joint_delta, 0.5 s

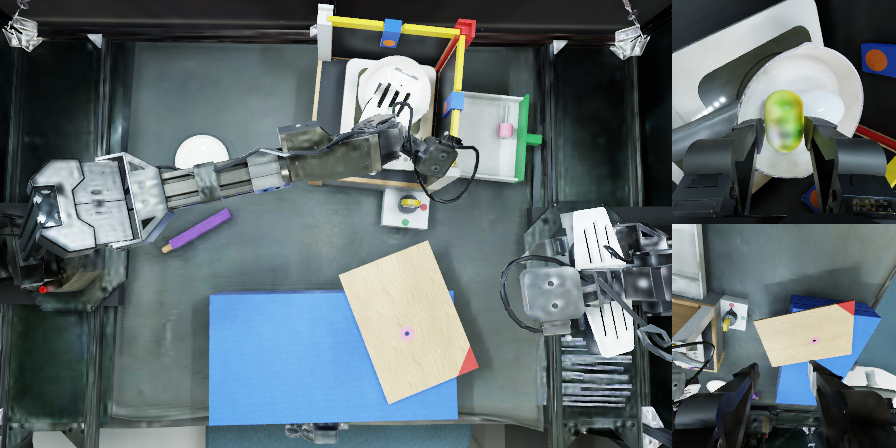R joints 5 -39 24 2 86 -2, -32 -256 297, -6 32 -95, -99 -15 1, 45. L joints 14 38 -33 29 64 32, 241 -95 156, 52 -26 -81, 73 -37 58, 29. Camera -4 5 848, 8 -2 -100, 0 -100 2

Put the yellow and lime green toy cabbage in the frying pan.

R500500500500500500501 L500500500505499500515
